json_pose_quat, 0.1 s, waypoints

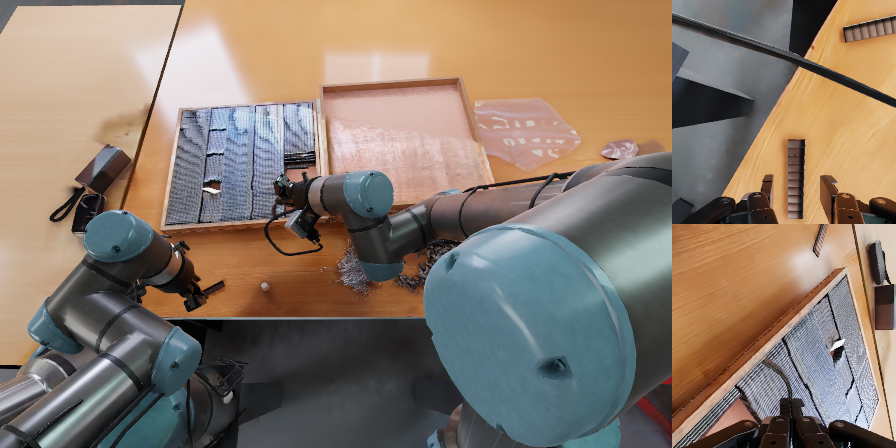R 428 154 98, 37 60 -71, 37 60 71, 4. L 235 336 47, 0 0 -100, 87 50 0, 42. Camera 48 24 787, 42 1 -91, -1 -100 -2
{"right": {"position": [0.428, 0.154, 0.098], "rotation": [0.104, 0.253, 0.889, 0.367], "gripper": 0.004}, "left": {"position": [0.235, 0.336, 0.047], "rotation": [0.001, -0.500, -0.866, -0.002], "gripper": 0.042}}

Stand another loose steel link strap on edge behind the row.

{"right": {"position": [0.432, 0.149, 0.093], "rotation": [0.095, 0.308, 0.887, 0.331], "gripper": 0.000}, "left": {"position": [0.234, 0.338, 0.040], "rotation": [0.002, -0.502, -0.865, 0.000], "gripper": 0.025}}
